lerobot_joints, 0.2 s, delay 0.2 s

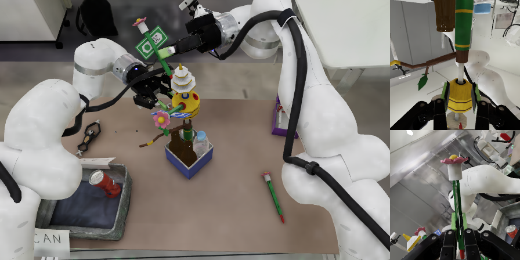R joints 25 43 -14 -56 104 68 -47, 555 61 447, -56 82 13, 53 47 -71, 9. L joints -14 45 8 -67 -80 53 -60, 522 53 283, -71 -70 1, 70 -71 1, 39. Camera 28 -5 952, 51 -2 -86, -2 -100 0
{"right_j1.pos": 25.5, "right_j2.pos": 43.2, "right_j3.pos": -13.7, "right_j4.pos": -55.8, "right_j5.pos": 103.9, "right_j6.pos": 68.4, "right_j7.pos": -47.2, "right_grip.pos": 10, "left_j1.pos": -14.1, "left_j2.pos": 44.8, "left_j3.pos": 8.1, "left_j4.pos": -67.1, "left_j5.pos": -80.4, "left_j6.pos": 53.5, "left_j7.pos": -60.3, "left_grip.pos": 44}

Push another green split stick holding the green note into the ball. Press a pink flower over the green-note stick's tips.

{"right_j1.pos": 23.6, "right_j2.pos": 41.6, "right_j3.pos": -9.3, "right_j4.pos": -57.8, "right_j5.pos": 100.4, "right_j6.pos": 69.7, "right_j7.pos": -49.5, "right_grip.pos": 0, "left_j1.pos": -14.1, "left_j2.pos": 44.8, "left_j3.pos": 8.1, "left_j4.pos": -67.1, "left_j5.pos": -80.4, "left_j6.pos": 53.5, "left_j7.pos": -60.3, "left_grip.pos": 43}
